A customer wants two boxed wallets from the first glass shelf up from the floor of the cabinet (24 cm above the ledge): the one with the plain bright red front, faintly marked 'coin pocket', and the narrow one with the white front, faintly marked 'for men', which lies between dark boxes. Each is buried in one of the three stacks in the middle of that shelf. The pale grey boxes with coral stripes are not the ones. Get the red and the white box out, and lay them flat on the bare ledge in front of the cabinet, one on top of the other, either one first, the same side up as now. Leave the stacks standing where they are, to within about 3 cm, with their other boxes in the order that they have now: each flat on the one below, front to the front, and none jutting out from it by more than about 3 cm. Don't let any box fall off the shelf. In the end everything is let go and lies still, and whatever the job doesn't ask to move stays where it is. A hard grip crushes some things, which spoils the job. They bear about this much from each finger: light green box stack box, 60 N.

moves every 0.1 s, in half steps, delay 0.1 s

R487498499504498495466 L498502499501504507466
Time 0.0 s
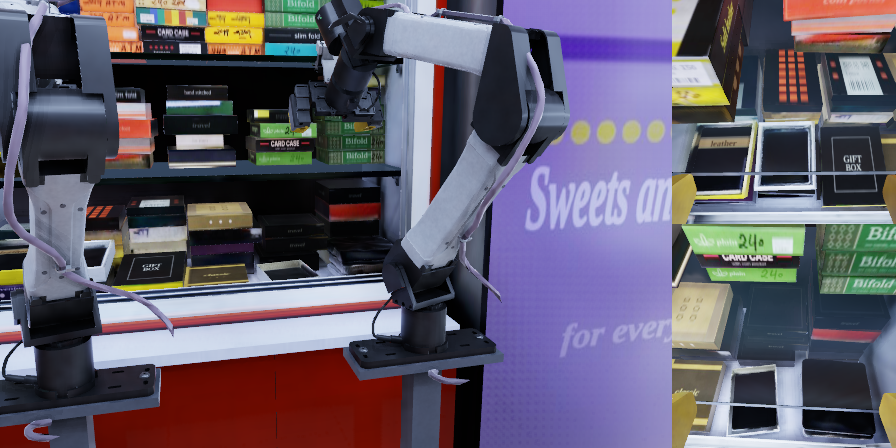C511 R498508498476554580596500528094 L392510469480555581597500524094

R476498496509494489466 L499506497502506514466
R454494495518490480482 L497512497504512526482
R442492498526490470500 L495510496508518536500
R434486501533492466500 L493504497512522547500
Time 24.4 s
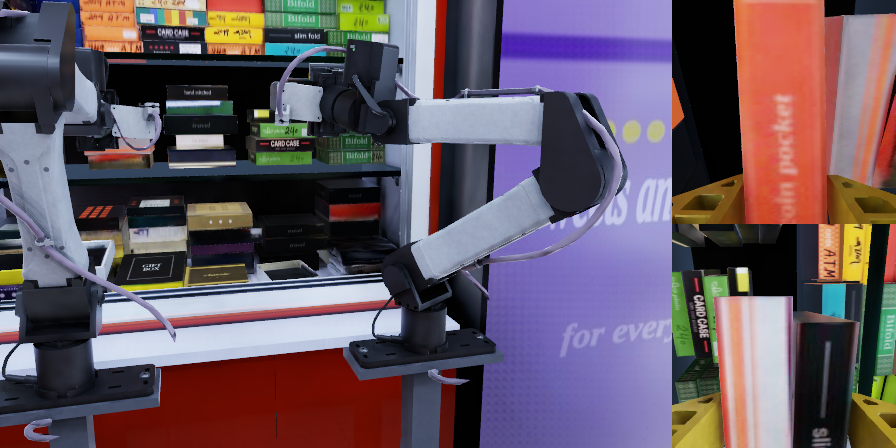C511 R491494492458486590506401487056 L395506508476507597501600493036

L501494498
L502490496
L502484495
L506476481504502500490
L510470467
L519474438501508498490
L525482419498510499490
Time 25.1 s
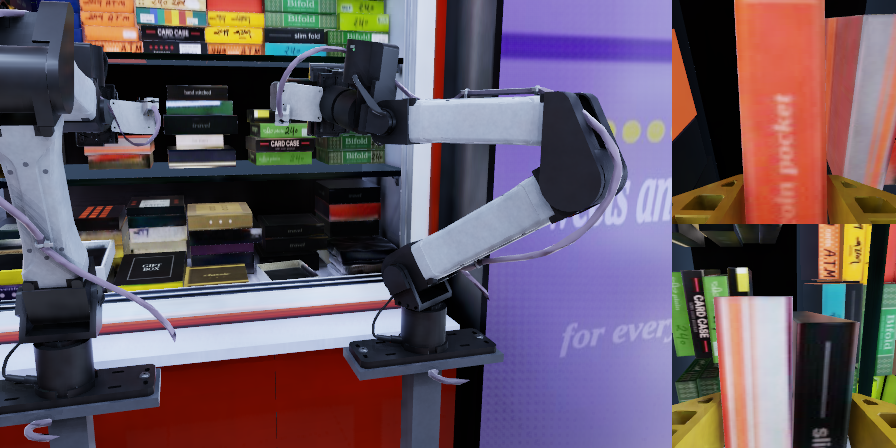C511 R491494492458486590506401487056 L395502506476504597500600496036

L526502426495512498490
L525530426486514496490
L524552427480514495490
L525562424476514494490
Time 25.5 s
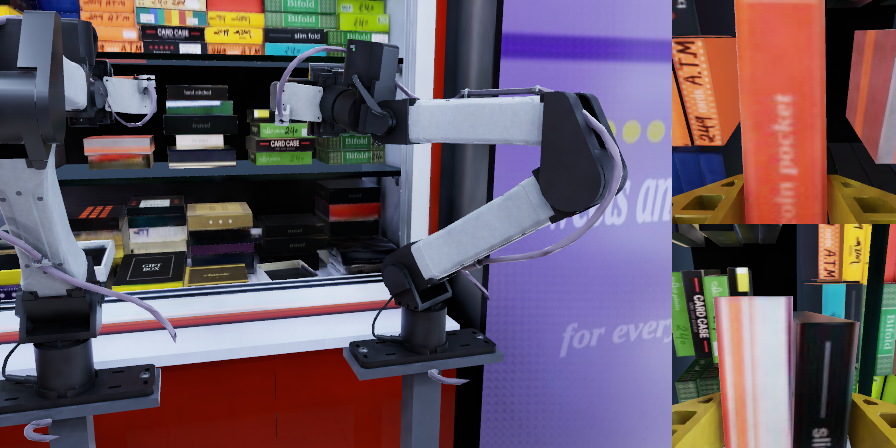C511 R491494492458486590506401487056 L400493494481497598499600502036

L540556421478518495490
L547552425480520495490
L546558437479520497490
L558566454477520496490
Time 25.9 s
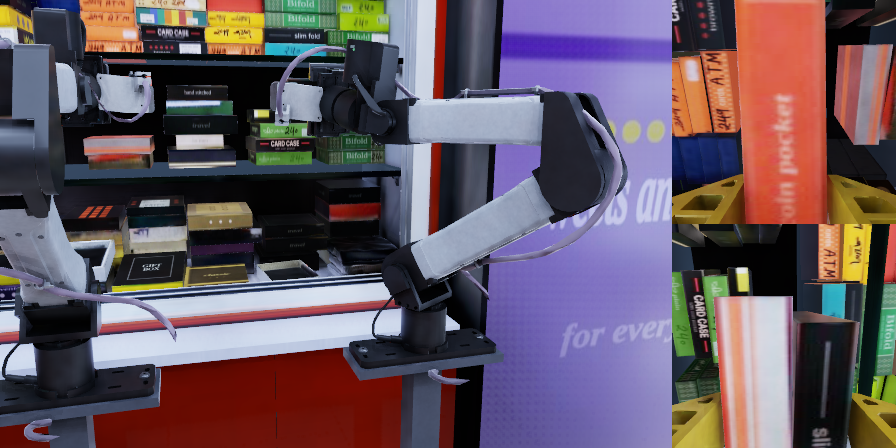C511 R491494492458486590506401487056 L405493481488499599499600501036

L570574466476522496490
L575574474476522496490
L577574475477520498490
L570570476478514499490
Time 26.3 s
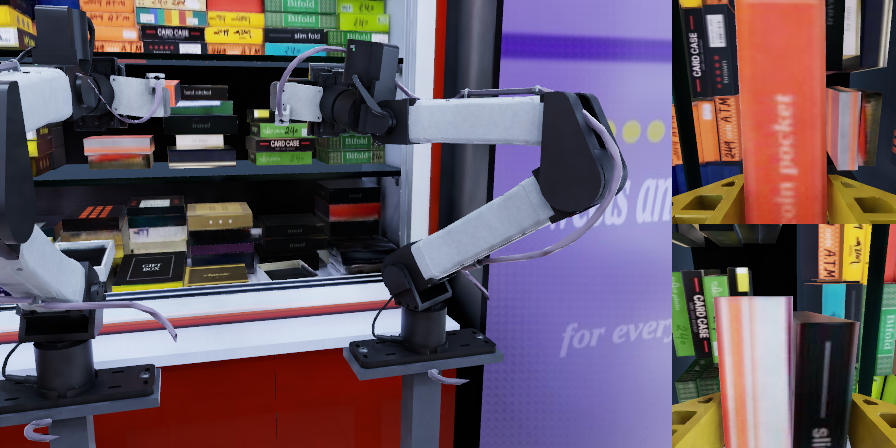C511 R491494492458486590506401487056 L417495474502501600499600499036

L567572477478512499490
L561574472480506500490
L554574467482500501490
L549572463482498501490
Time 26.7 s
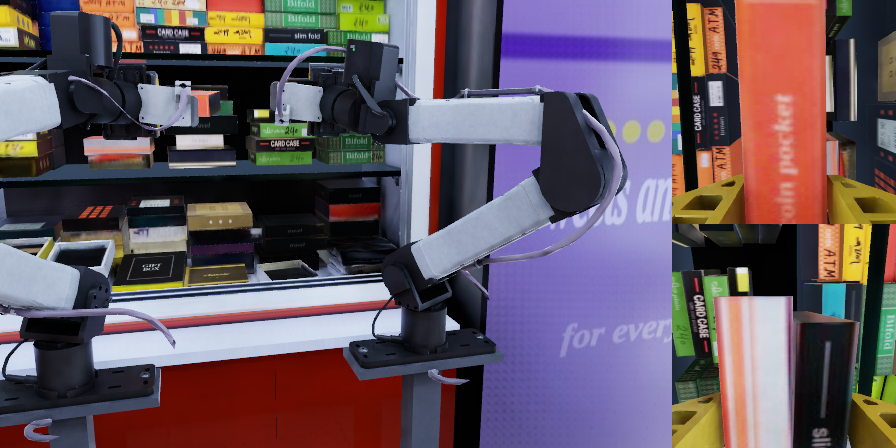C511 R491494492458486590506401487056 L433499469516504599498600496036

L539572463484492502490
L532572462486488502490
L530574463487486505490
L524578467489484506490
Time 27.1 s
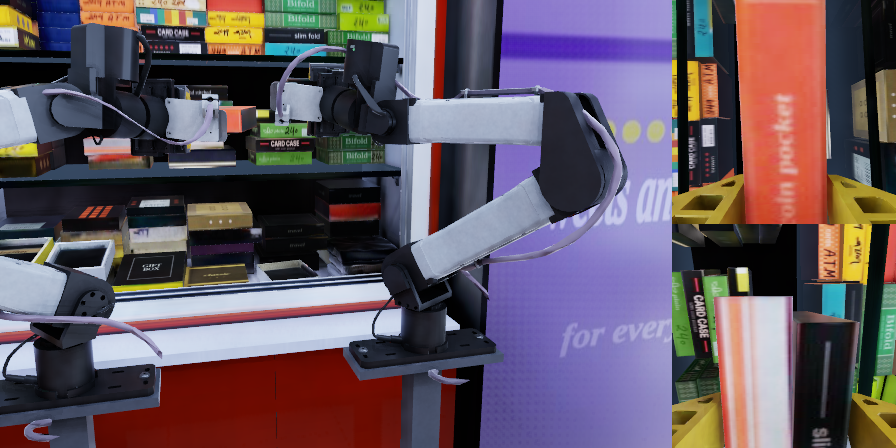C511 R491494492458486590506401487056 L446505461526507596499600493036

L518582471490480507490
L515582476493478506490
R490502498 L516584479496478505490
R480500495 L518584480497478503490
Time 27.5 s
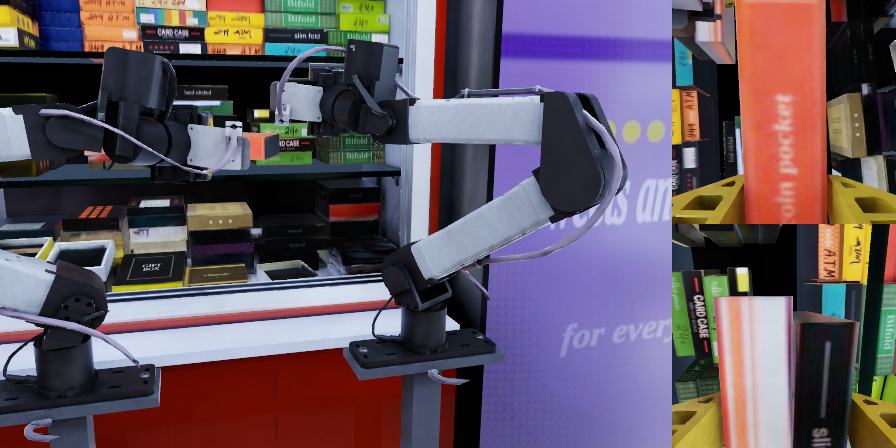C511 R491494492458486590506401487056 L455515454527512595496599489036

R475498493 L518584480498480499490
R457494489502500501490 L521582479499482497490
R444490488 L521582479502484496490
R436486487506504505490 L521580477502484496490
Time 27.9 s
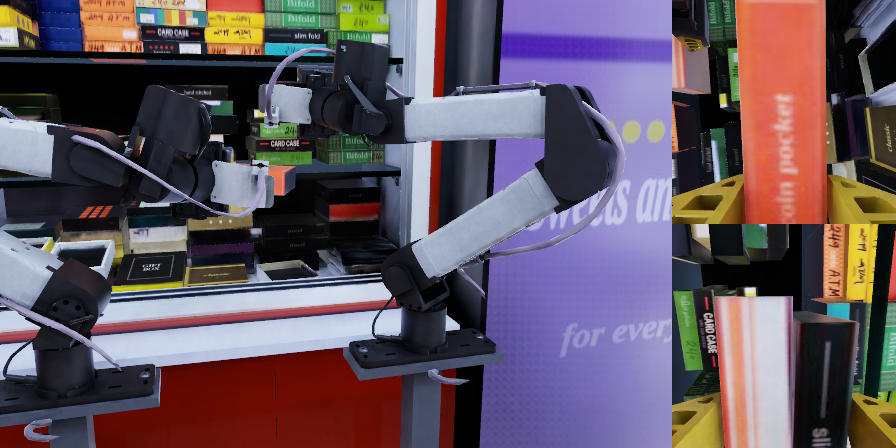C511 R484496490455488588505401489056 L462527450525514596494599487036

R436482487508506506490 L520580480502484496490
R438480487507510508490 L517580486502482495490
R439474484509510510490 L512582488505482494490
R437468483508508512490 L510586493507482494490
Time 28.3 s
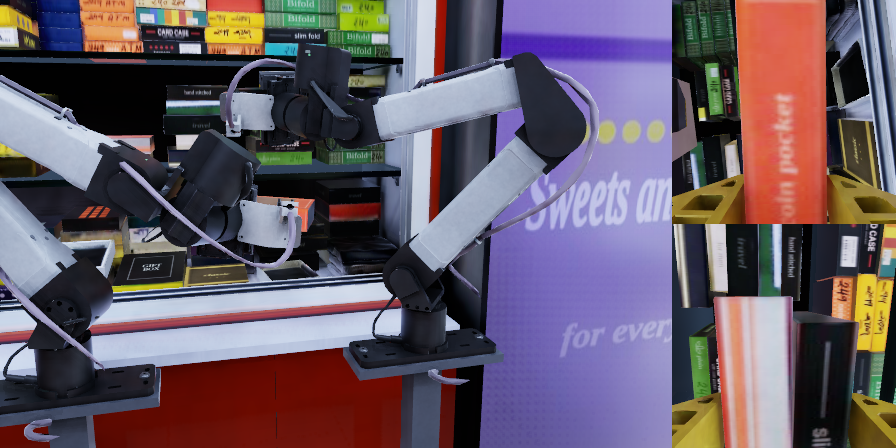C511 R469498487452489587501401488056 L470539446522516596492599485036

R437472485508508512490 L507582499508480493490
R435476484506508511490 L505580504510480493490
R431480482505506509490 L500574504510482491490
R429484482503504508490 L498564504511482490490
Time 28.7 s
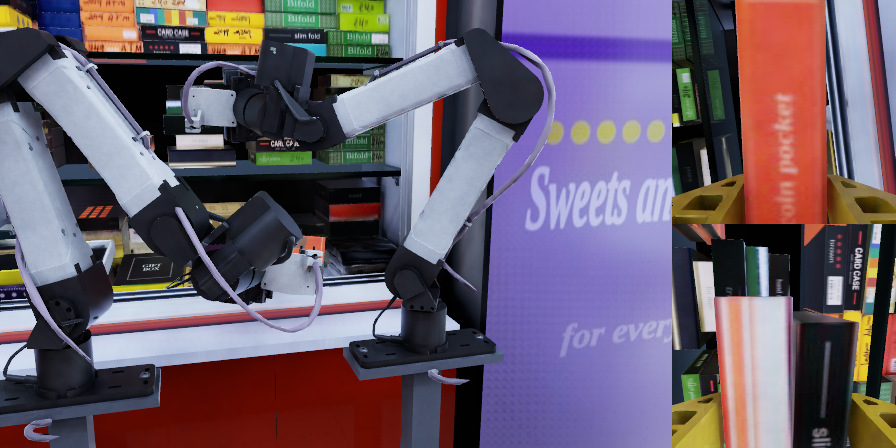C511 R456496484453486587504401486056 L476554445516516597492599485036

R429486482503504508490 L496560505510484491490
R425488482504502506490 L491550505510486493490
R421494480 L487540505510488493490
R421496480 L482534505511488496490
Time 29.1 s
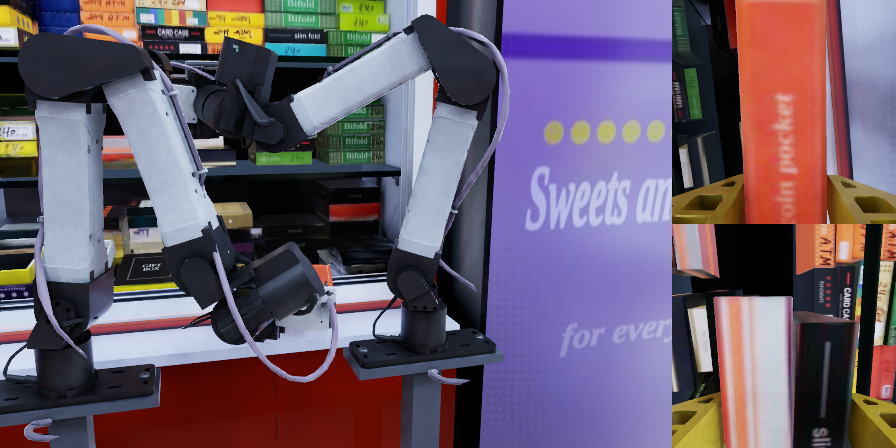C511 R442494481454483587506401485056 L478566445512516598495599485036

R421498480502500501490 L478526505511488500490
R420500482 L475518506510490502490
R424502484503498499490 L471510507511492505490
R420506482 L469504506511492509490
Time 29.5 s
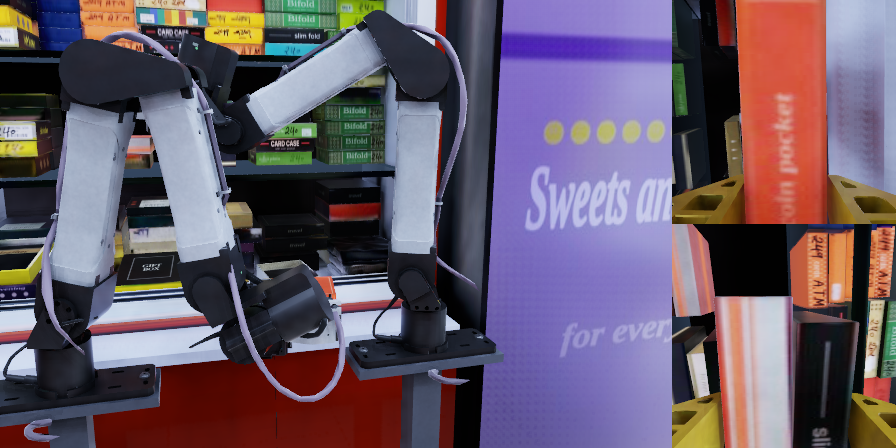C511 R429492478454482587509402484056 L480571445511515598501599484036

R416508482503498497490 L467502505510492513490
R420510482 L463500503511492516490
R422512498502496495490 L465498504511494516490
R425514515503496493490 L465498504512494518490
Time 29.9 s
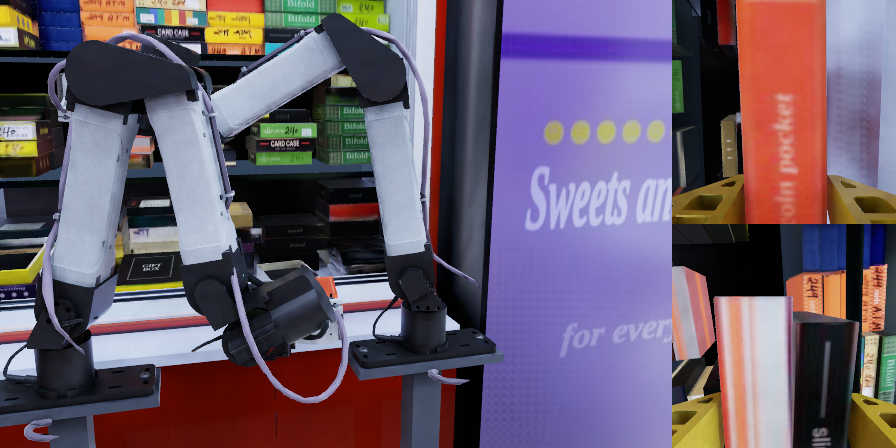C511 R416492476454480586511402483056 L481571445511516598505599484036

R437512544503498493490 L463498505512494518490
R445520565502496490490 L463500505511494520490
R463524558502496490490 L461500504511494520490
R466524561500494489490 L461500504513494521490
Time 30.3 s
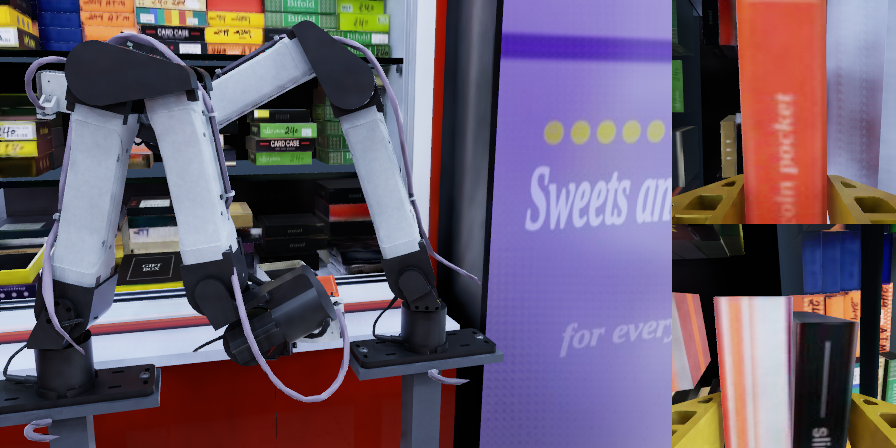C511 R408491482455479587511402482056 L481571445512515598506599484036

R461520562500490491490 L461500504512494523490
R459520547499490493490 L460500506512494523490
R500500500500500500490 L500500500500500500490
R500500500500500500490
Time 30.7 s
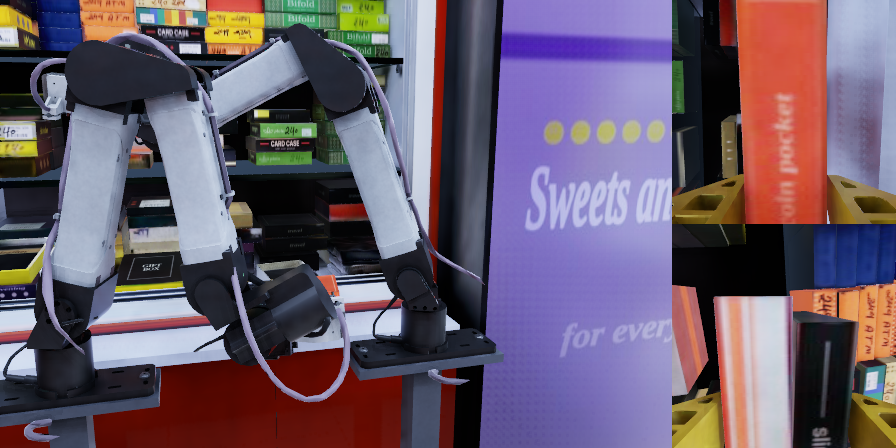C511 R406491488456480588510402482056 L481571445512515598506599484036

R512494499
R512496503 L486504502501498507490
R509496500 L477508503503498512490
R510496498 L477508503503498512490
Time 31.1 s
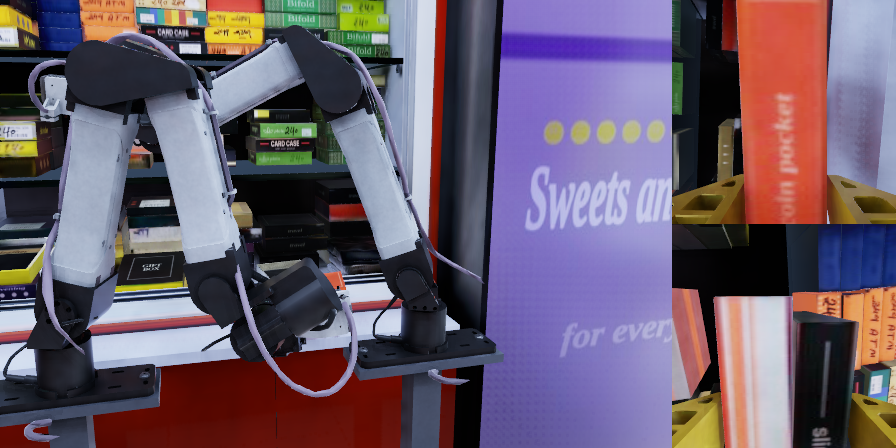C511 R406492488457480588511402483056 L484570445513516598511598483036

R508496497 L477508503503498512490
R508496497 L477508503502498514490
R509496500 L475508502502498514490
R509496500 L475508502502498516490
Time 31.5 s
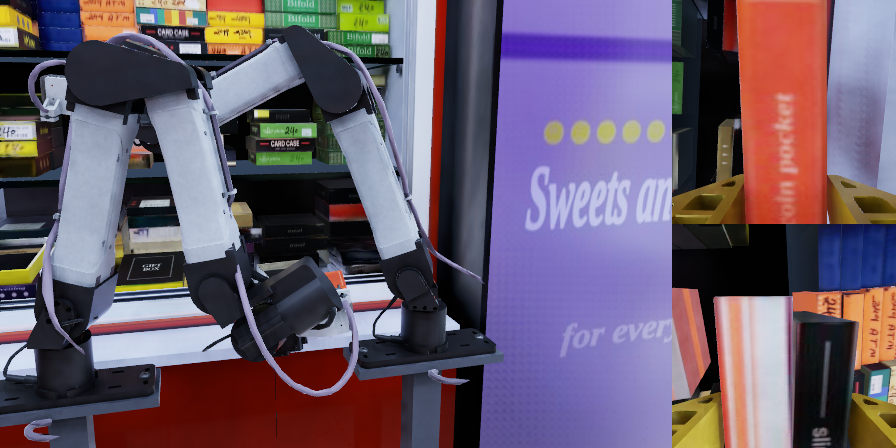C511 R406492488457480588511402483056 L484570445513515598512598483036

R507500499 L473510501503498517490
R506504496501498498490 L469510501504496520490
R504514495502496496490 L460512502507494523490
R502526496501494494490 L451512502511492529490
R498532505501494492490 L444512503514490533490
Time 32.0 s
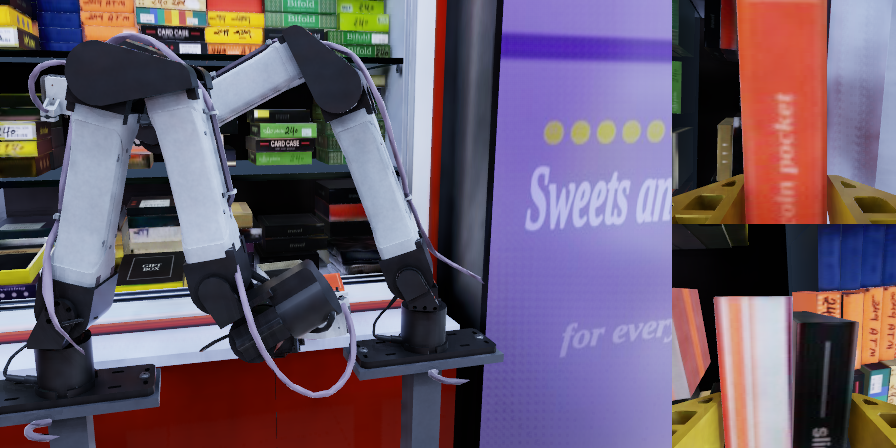C511 R406492488457480588511402483056 L483571445513516598510598483036

R491534516500492491490 L439510504519490537490
R484526537501490494490 L442508503519490535490
R477526556499490493490 L445506501520492533490
R470528568498492490490 L455508504518492528490
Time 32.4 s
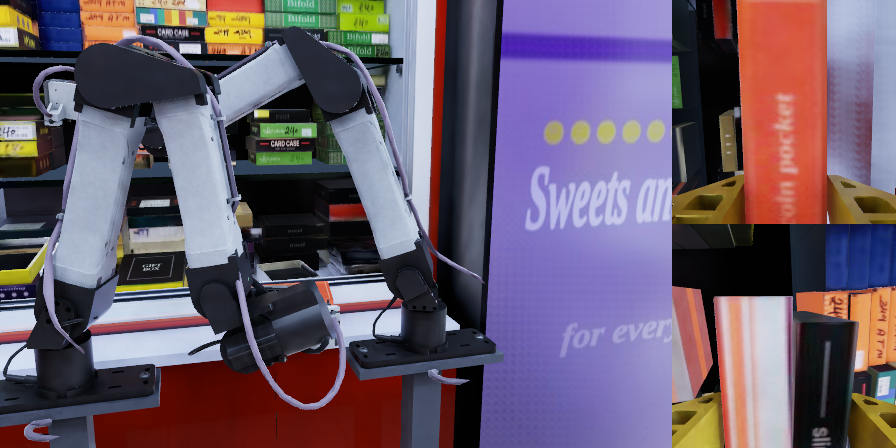C511 R406493491456479587511402482056 L478574445508515599501599485036

R460530565498490490490 L460508506516494523490
R462532540498490490490 L467502505513496519490
R464536532496490489490 L472500505513496515490
R467534529496490489490 L469500506514496517490
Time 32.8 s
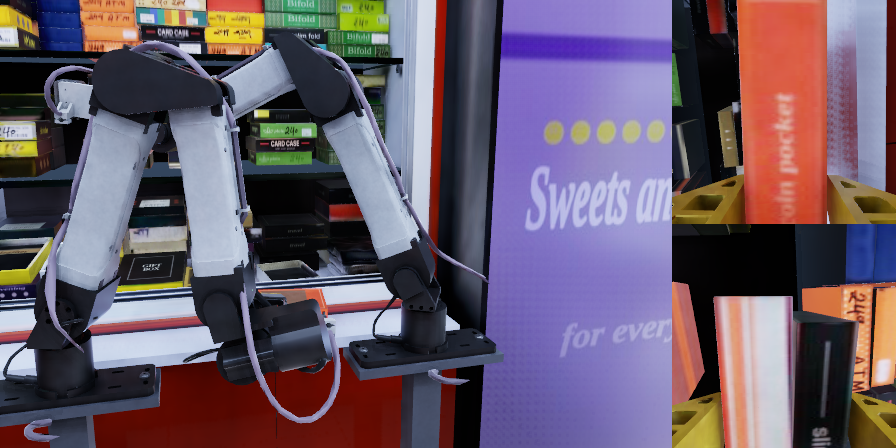C511 R404493501456479587510402482056 L477576445507514599498599487036

R470530533497490492490 L469504506513496519490
R476530535497494492490 L467502505513498519490
R479530532495494491490 L467498505513498519490
R478530525495494491490 L467496505513496519490
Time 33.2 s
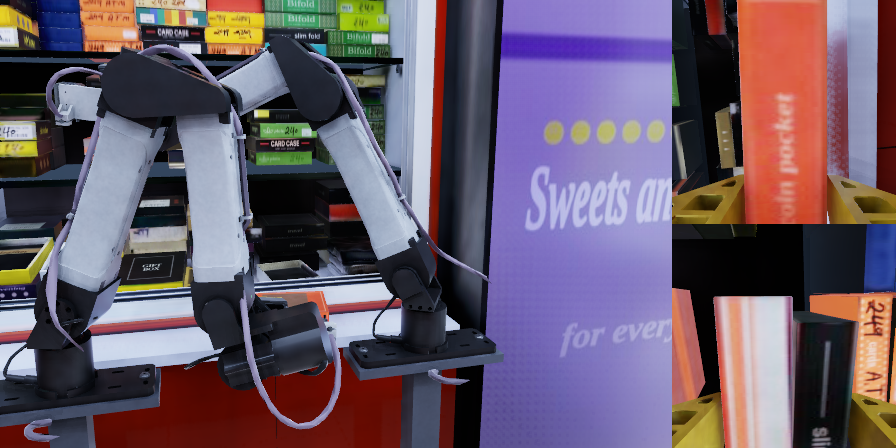C511 R402493506454480587510402483056 L477578445507513599499599487036

R479530521495494491490 L472494505512496518490
R480528520496494494490 L471494507512496518490
R482530520496496494490 L471494507512496518490
R481530522496496494490 L469494506512496518490
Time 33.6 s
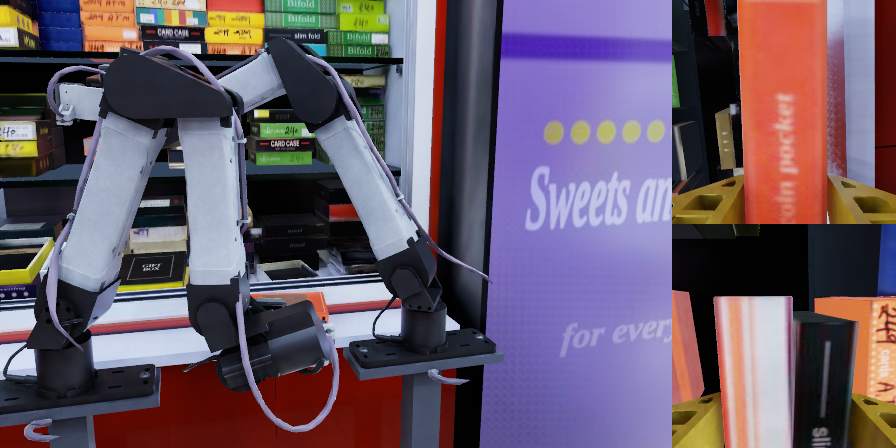C511 R401494508453481586509402483056 L477578445508513599498599487036

R483530519496496494490 L467496505512494518490
R485528513496496494490 L464496506512494518490
R488528508496496494490 L464496506511494520490
R489526506496496494490 L467494505512494518490
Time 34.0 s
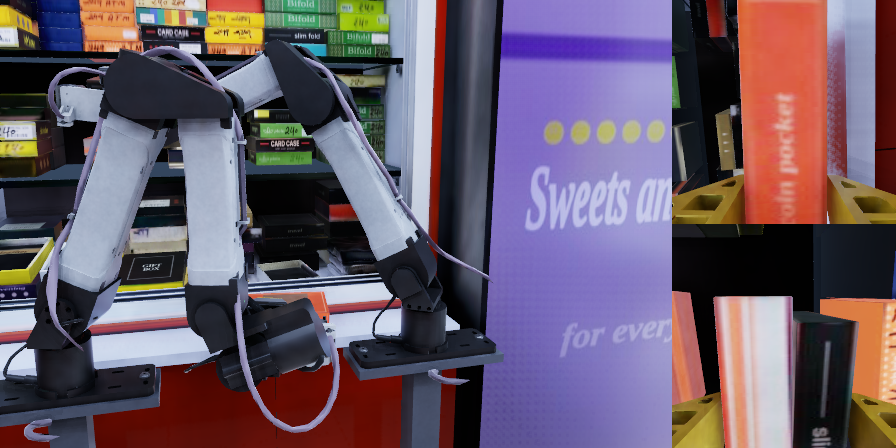C511 R400494510453482586509402484056 L477578445508513599499599487036

R489524506498496495490 L467494505512494518490
R490524507498496495490 L467494505512494518490
R490522507498496495490 L467494505512494518490
R490524507 L469494506512494518490
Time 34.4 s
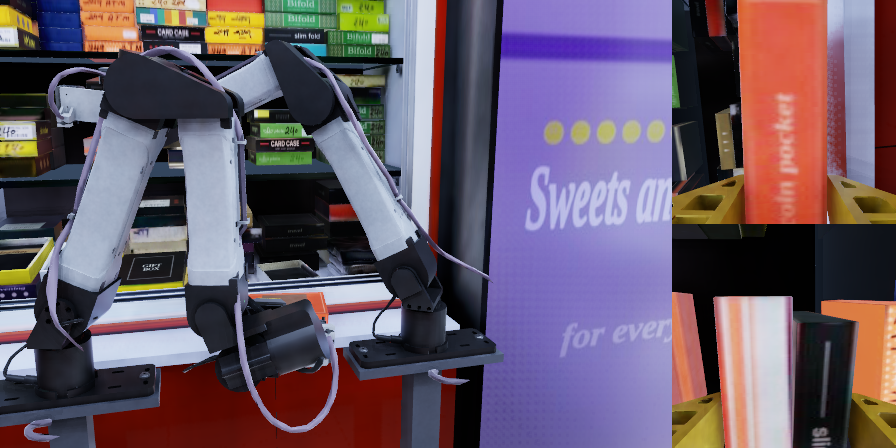C511 R400494510453482586508402484056 L477578445508513599498599487035

R490524507 L469494506512494518490
R490524507 L471492507512494518490
R492524507 L469494506512494518490
R492524507 L469494506512494518490
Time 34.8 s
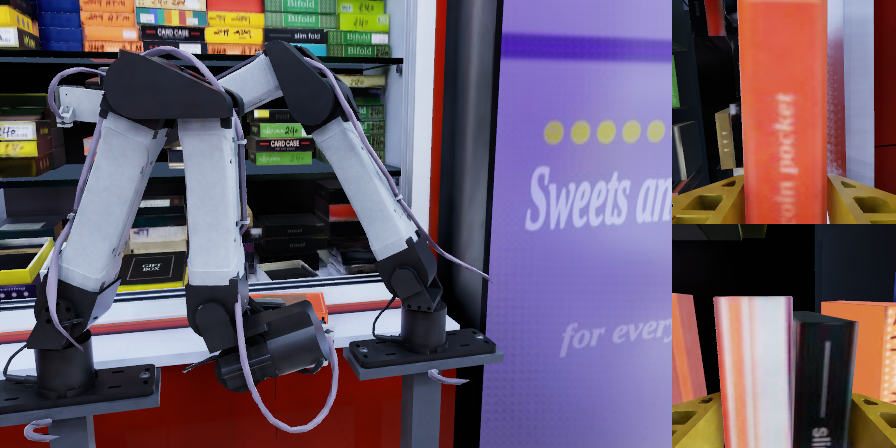C511 R400494510452482586508402484056 L477578445508513599498599487035

R492524507 L469494506512496518490
R492524507 L471492507512496518490
R492524507 L469494506512494518490
R492524507 L467494505512494518490
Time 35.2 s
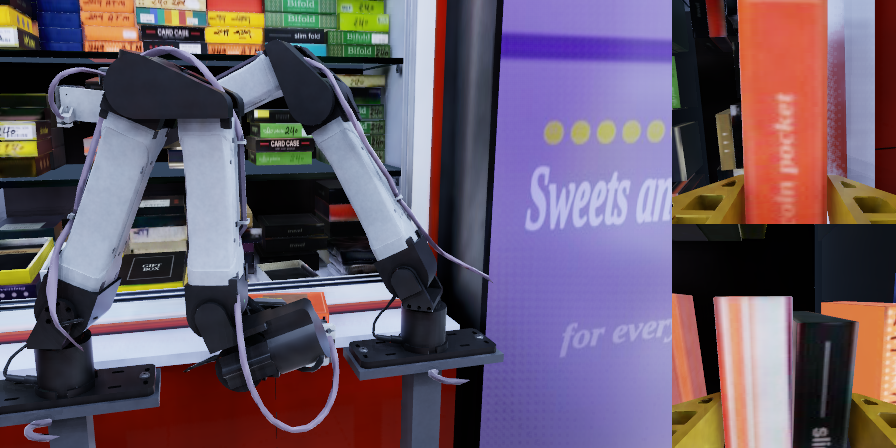C511 R400494510452482586508402484056 L477578445508513599498599487035

R492522503 L467494505512494518490
R495516502 L467494505512494518490
R496510498 L469494506512494518490
R498506499 L469494506512494518490
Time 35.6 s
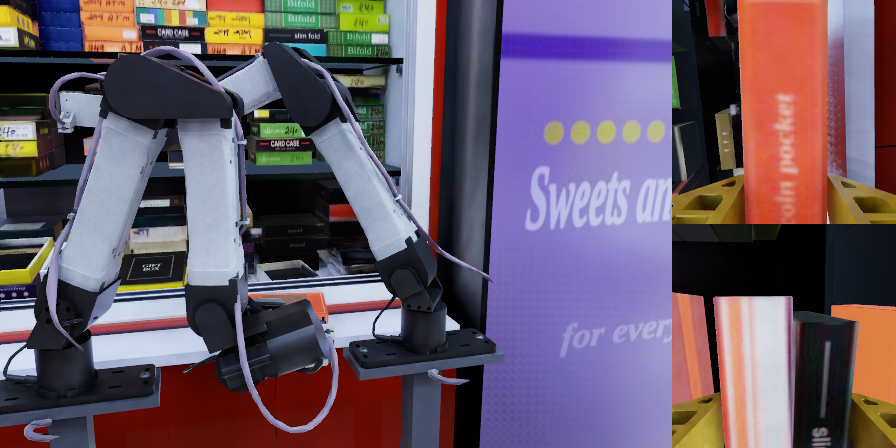C511 R399497511451484586506401485056 L477578445508513599498599487035

R498506499 L469494506512494518490
R498506499 L469494506512494518490
R498506499 L469494506512494518490
R498504499 L471494507512494518490
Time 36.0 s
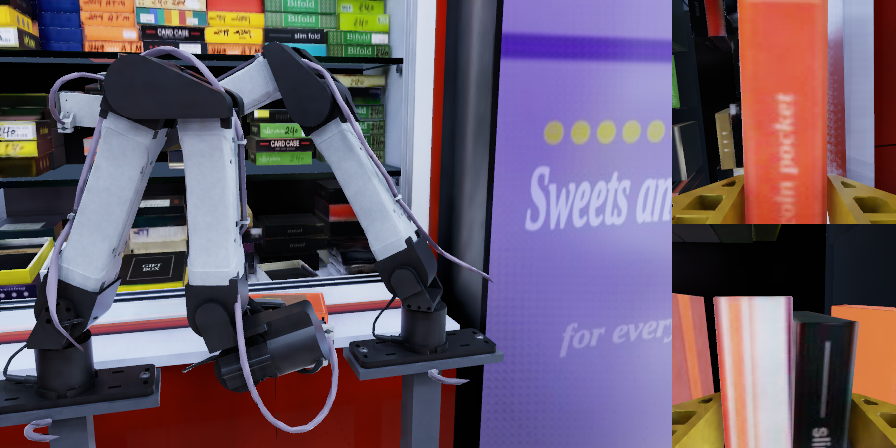C511 R399497511451484586507401485056 L477578445508513599498599487035

R498504499 L471494507512494516490
R498510499 L471496507512494516490
R497516501496500498490 L470498508511494516490
R496528505494502495490 L469504510511494514490
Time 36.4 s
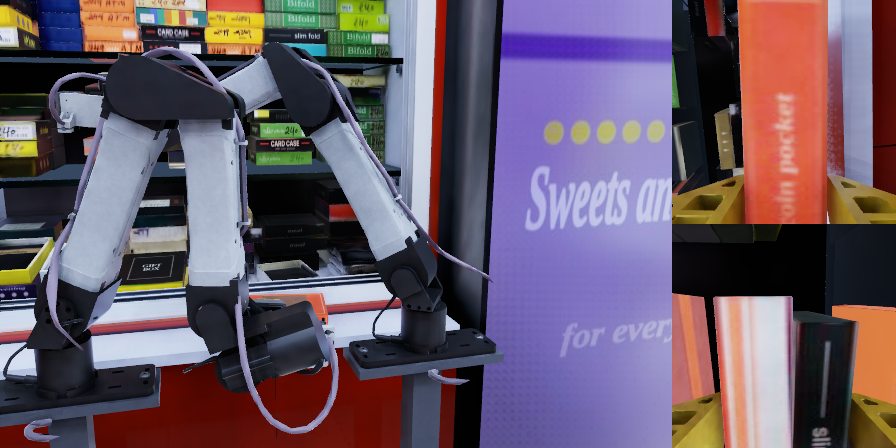C511 R399497511451484586507401485056 L477578445508513599498599487035

R495540506490502493490 L467508514510494511490
R495548506489502491490 L463514514510494511490
R497546507489502491490 L466514513509494510490
R501536507492502494490 L472508509507494508490
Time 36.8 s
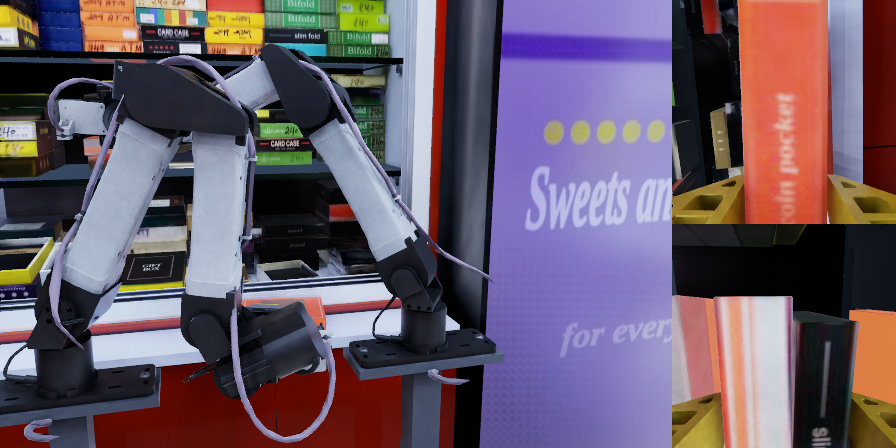C511 R398501511450488586504401489056 L476581446508512599499599488035

R504532506492504494490 L475506506507494510490
R505532504493504497490 L473508507508494512490
R505536504494504495490 L471512507507494514490
R505532504495504496490 L469508506507494514490
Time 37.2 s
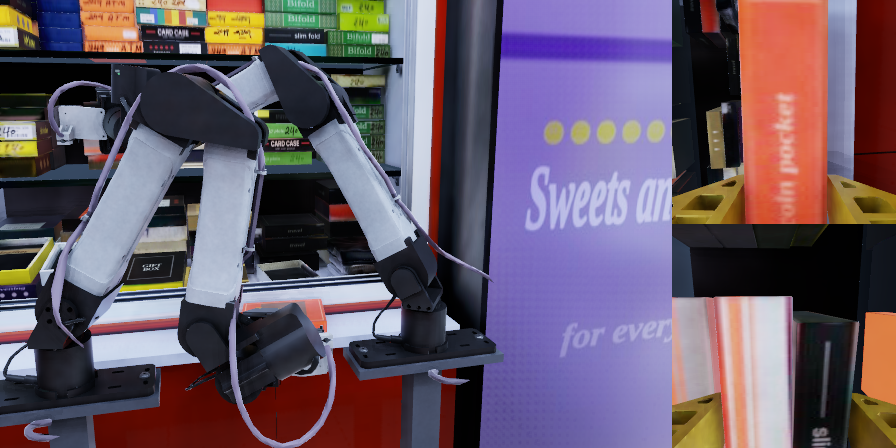C511 R397504512450491586503400492056 L476582447508511599502599488035

R505532502494504495490 L469506506506494516490
R505534502494504493490 L470508504506494516490
R505532502496504494490 L469508506505494518490
R505528502496504494490 L469508506505494518490
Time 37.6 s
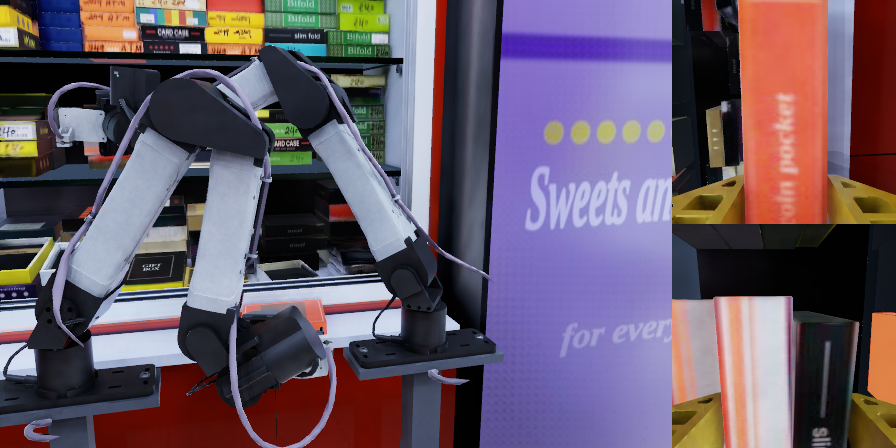C511 R397505512450493586503400493056 L476583447507510599502599489035

R506528501493504492534 L470506504503496517539
R506528501489502491534 L471506502503496517539
R507528499485502489523 L471506502503496517525
R507530499483502488500 L471506502503496517500
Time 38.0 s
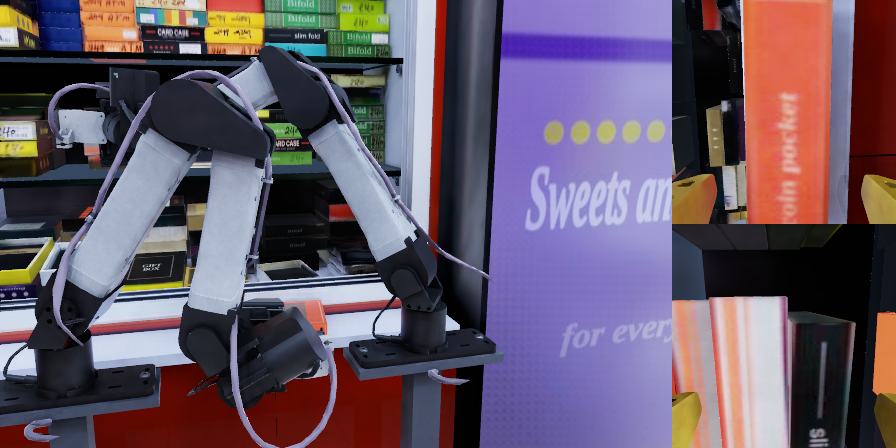C511 R397507512450495586502400495089 L476583447507510599503599490073

R509520500487504490500 L471506502503496517500
R510510498491504491500 L471506500504496520500
R510506498494504493500 L471504500504496520500
R510504498494504493500 L471504502504496520500
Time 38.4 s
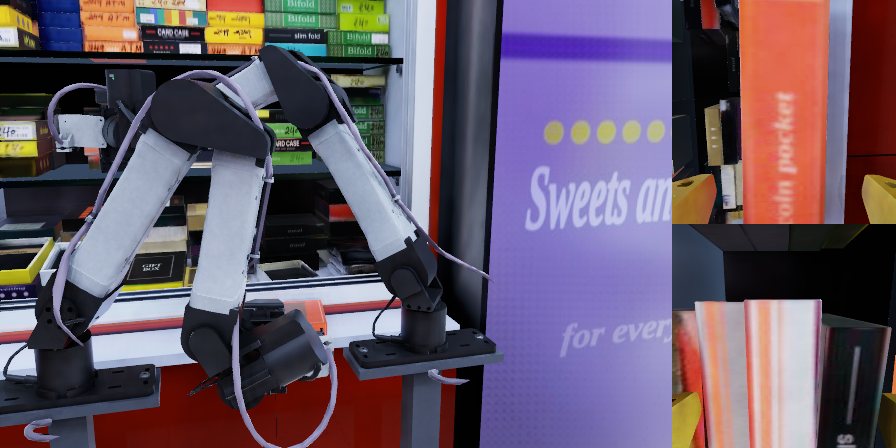C511 R397509512449500586500400500089 L477583447507510599503599489073

R512504499496504494500 L469502501504496520500
R511502496496504494500 L469500501505496518500
R511502496498504495500 L471500502505496518500
R512502499498504495500 L471498502506496516500
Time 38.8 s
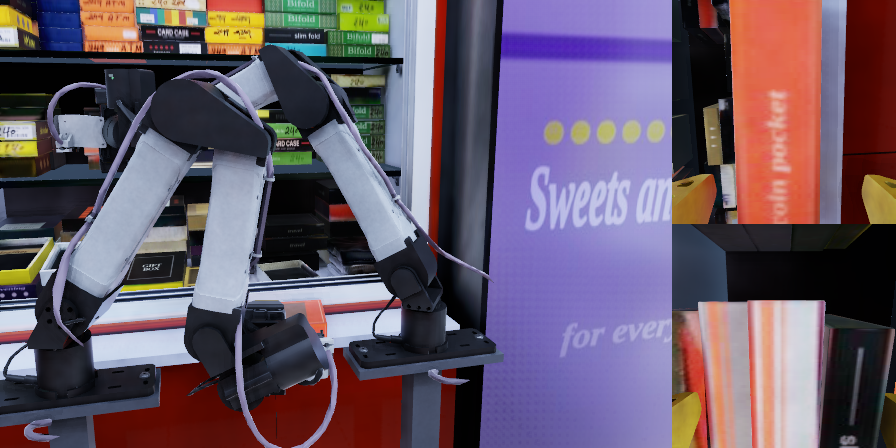C511 R397510512449501586499400501089 L476584447506511599502599489073

R512502499498504495500 L473498501506498516500
R511502496498504495500 L473498501506498516500
R512502497498504495500 L473498501505498518500
R512502497498504495500 L469500501504496520500
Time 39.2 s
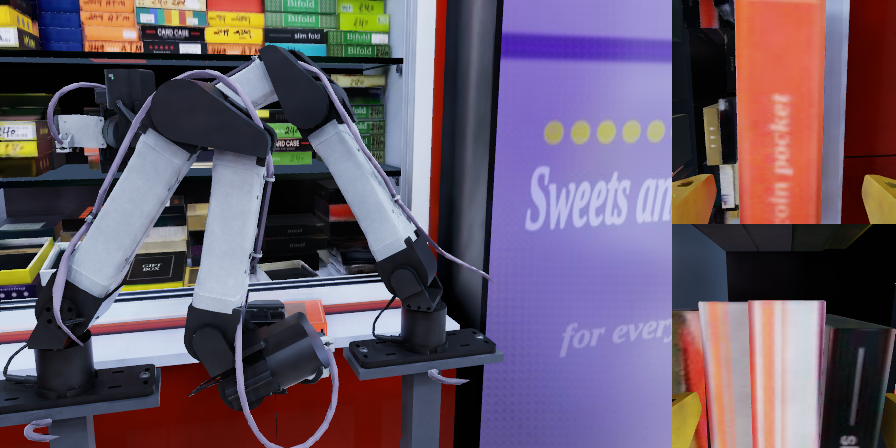C511 R397510512449501586499400501089 L477584447506511599504599489073

R512502497498504495500 L469502501504496520500
R512502499498504495500 L469500501504496520500
R511502496498504495500 L471498502505498518500
R512502499498504495500 L471498502505498518500
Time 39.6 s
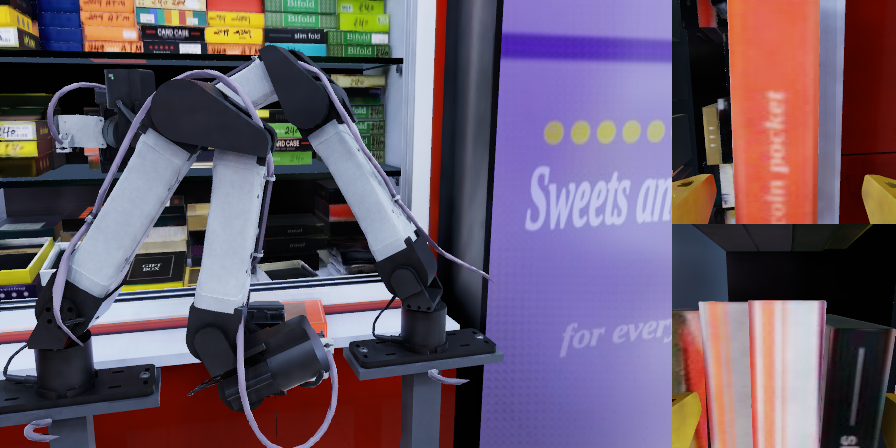C511 R397510512449501586499400501089 L476584447506511599502599489073

R511500496498504495500 L471496502505498518500
R512500499498504495500 L471498500505498518500
R512500499497504497500 L471500502505498518500
R510500498 L471500502505498518500
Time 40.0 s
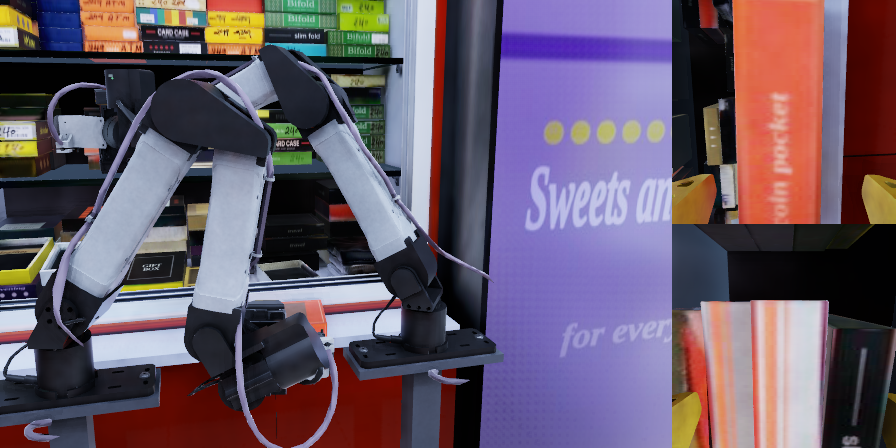C511 R397510512449501586499400501089 L476584447506511599503599489073

R511500496 L469500501505496518500
R512500499498504495500 L469502501504496520500
R512500499498504495500 L469502501504496520500
R512500499498504495500 L471500502504498520500
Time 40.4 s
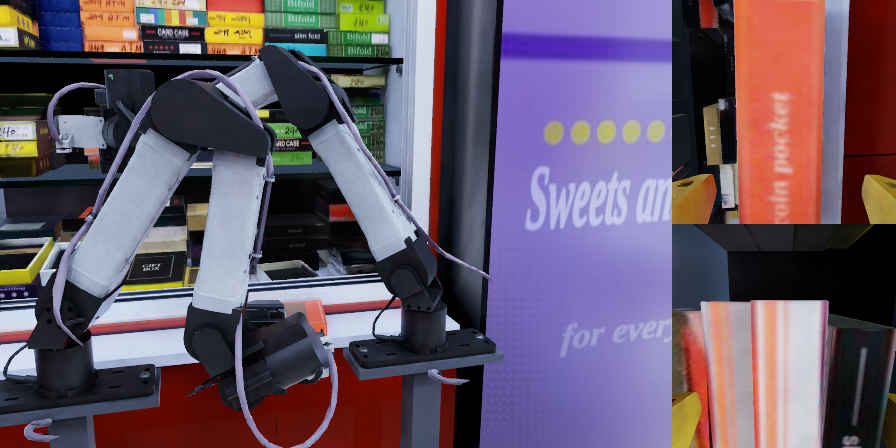C511 R397510512449501586499400501089 L476584447506511599503599489073

R511500496498504495500 L471498502505498518500
R511500496 L471498500505498518500
R510500498 L471500500505498518500
R510500498 L471500502504496520500
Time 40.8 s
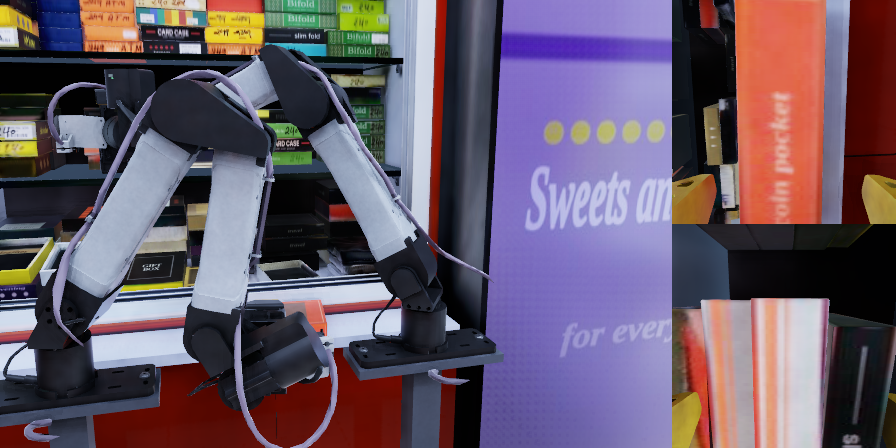C511 R397510512450501586499400501089 L476584447506511599503599489073

R510500498 L471500502504496520500
R511496496 L471500496504498520500
R509492495 L474498489503502517500
R512488488 L476494476503506517500
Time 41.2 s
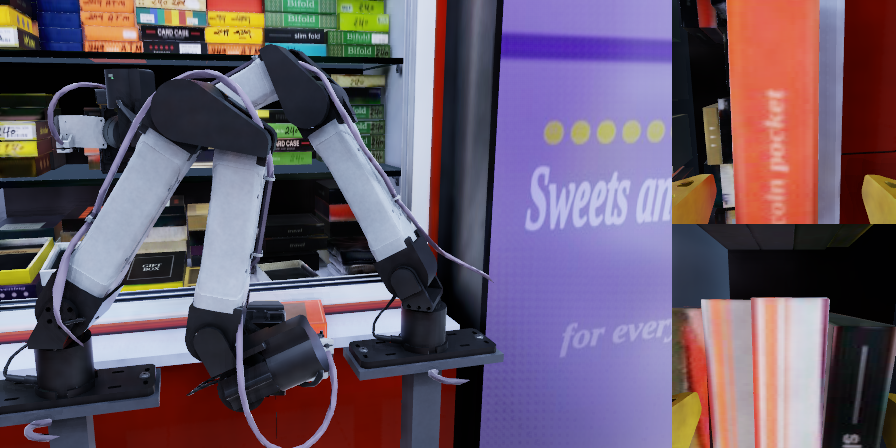C511 R397510512450502586499400501089 L476584447506511599502599489073

R513482480 L480490462503512517500
R523480464 L477472463502512514500
R528480451 L465456471501512512500
R545486435501504498500 L455432489500508509500
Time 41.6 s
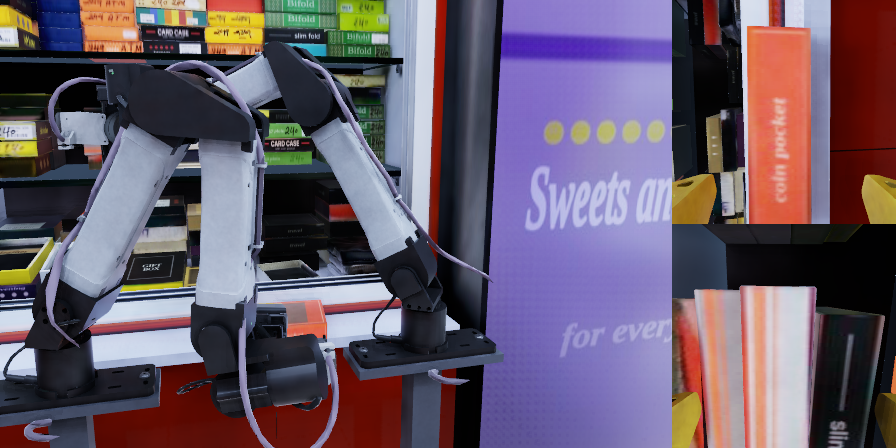C511 R399508510451502587498400501089 L479582441514512598504599487073

R555492430501506498500 L452420500499506506500
R546496451500508500500 L456444505501504513500
R557492460502510501500 L457454507502504516500
R571492464503510503500 L455460513500504520500
